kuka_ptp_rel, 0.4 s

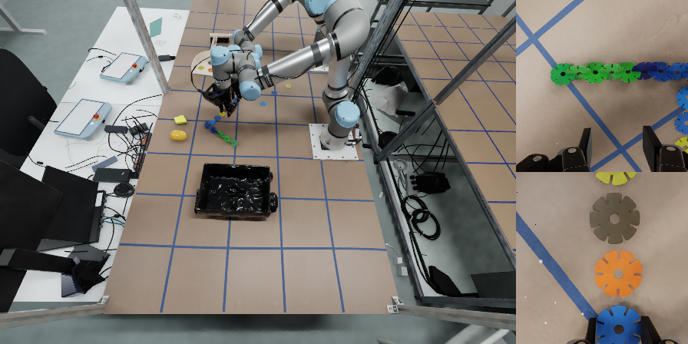R joints 117 -50 83 -124 -90 -27, 567 69 21, 0 0 -100, 82 -58 0, 38. L joints -82 -106 -98 -64 92 -45, 596 333 175, 0 0 -100, 82 -57 0, 44. Camera 460 1130 1018, -3 -48 -88, -100 -1 5

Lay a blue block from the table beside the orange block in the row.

R: PTP_REL {A1 0.05, A2 0.12, A3 -0.03, A4 -0.07, A5 0.00, A6 0.05}
R: GRIP(36.4)
L: GRIP(43.8)
